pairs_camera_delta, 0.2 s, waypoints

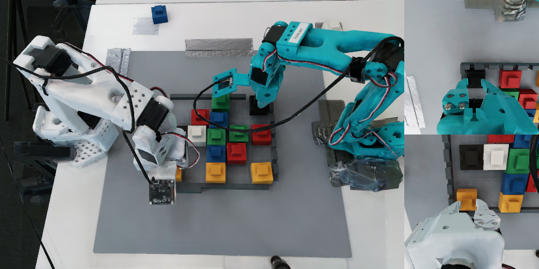R -43 50 548, 4 45 89, 100 0 -4, 20. L 105 -70 603, 4 42 91, -2 91 -42, 21. Camera 547, -3 -44 -90

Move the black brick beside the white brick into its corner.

R: position x=+0 y=+0 z=+0 grip=-1 | L: position x=-1 y=-1 z=+0 rotation rx=+0.1 ry=-0.2 rz=-0.1 grip=-1
